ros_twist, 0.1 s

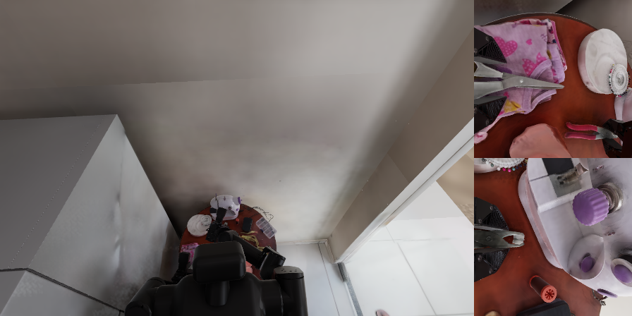R 469 21 23, 46 -18 -87, -37 -93 -1, 23. L 245 191 46, 57 -11 -82, -19 -98 0, 43. Camera -113 -70 1346, 66 -1 -75, -3 -100 -2

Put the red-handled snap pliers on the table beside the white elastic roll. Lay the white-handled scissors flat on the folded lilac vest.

right_twist: {linear: {x: -0.007, y: 0.011, z: 0.019}, angular: {x: -0.02, y: -0.04, z: 0.01}}
right_gripper: {position: 0.055}
left_twist: {linear: {x: -0.014, y: -0.004, z: 0.009}, angular: {x: -0.07, y: 0.08, z: 0.03}}
left_gripper: {position: 0.082}
